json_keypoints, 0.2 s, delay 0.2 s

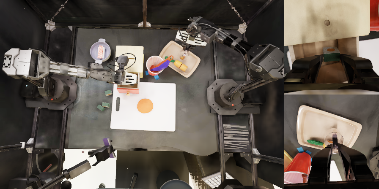R 238 -238 112, -2 -1 -100, -26 -97 1, 10. L 58 60 70, 19 -33 -93, -11 -94 31, 36. Camera -201 -18 1019, 20 1 -98, 3 -100 -1
{"right": {"points": [240.8, -236.9, 232.3, 242.1, -223.3, 112.1, 234.2, -252.7, 112.5]}, "left": {"points": [35.4, 99.6, 180.7, 55.3, 33.8, 78.4, 61.3, 86.6, 60.9]}}

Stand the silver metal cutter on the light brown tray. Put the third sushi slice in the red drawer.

{"right": {"points": [245.1, -232.9, 223.3, 246.5, -222.9, 103.3, 241.6, -242.3, 103.3]}, "left": {"points": [36.3, 99.1, 182.5, 58.5, 49.4, 75.1, 60.5, 68.2, 68.7]}}
